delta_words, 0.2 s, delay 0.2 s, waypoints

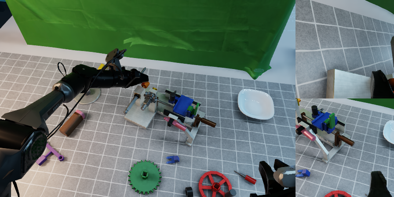R 247 422 130, -2 52 85, 99 -9 8, 20. L -19 567 485, 79 48 39, 61 -71 -35, 20. Camera 661, 0 82 58, 100 0 0

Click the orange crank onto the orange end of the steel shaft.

R tipnear 1 L left 5 near 10 tipaway 0 close 20
